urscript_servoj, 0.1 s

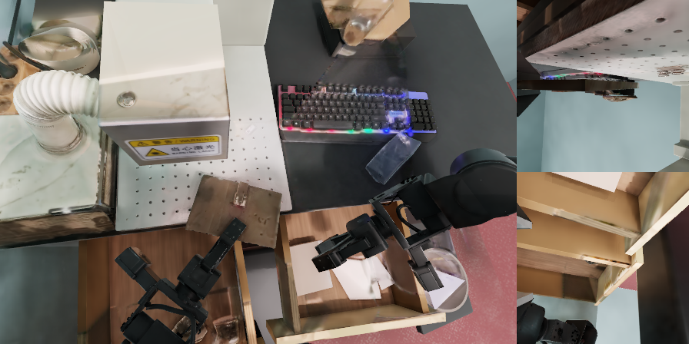R joints 115 -102 -67 -122 82 -39 -24, 109 -160 18, -32 79 -52, -23 47 85, 62. L joints 50 19 -19 -121 79 13 -22, 184 2 42, 72 -70 -5, 6 -1 100, 7. Camera 157 28 497, 28 -17 -95, -14 -98 14
servoj([2.0096, -1.7762, -1.1775, -2.1210, 1.4229, -0.6835, -0.4146]) # right
rq_move(107) # right
servoj([0.8791, 0.3362, -0.3398, -2.1137, 1.3764, 0.2290, -0.3903]) # left
rq_move(239) # left

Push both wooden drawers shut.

servoj([2.0446, -1.7412, -1.1542, -2.1729, 1.4357, -0.6235, -0.3548]) # right
rq_move(84) # right
servoj([0.8740, 0.3362, -0.3459, -2.1212, 1.3997, 0.1995, -0.3592]) # left
rq_move(255) # left
